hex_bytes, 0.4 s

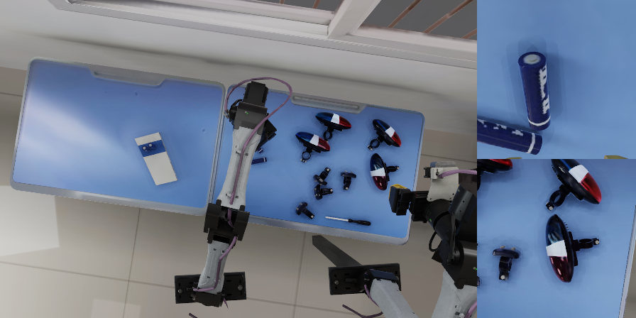R 411 912 -32, -1 87 48, 100 -1 4, 94. L 64 1154 93, 21 96 -17, 76 -5 65, 34. Camera 1217, 0 100 4, 100 0 0

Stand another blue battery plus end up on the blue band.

8008008008008008000007F77BA8BC8177F180DA10
